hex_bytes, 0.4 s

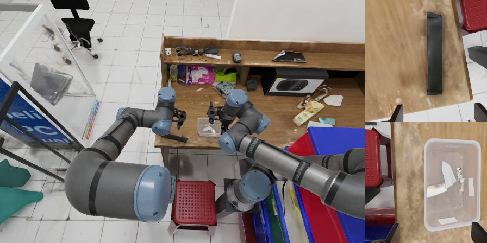R 228 899 513, 0 99 13, 2 -13 99, 88. L -77 931 521, -8 100 4, -25 2 -97, 87. Camera 1034, 2 86 52, 100 -2 0

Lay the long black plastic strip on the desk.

done
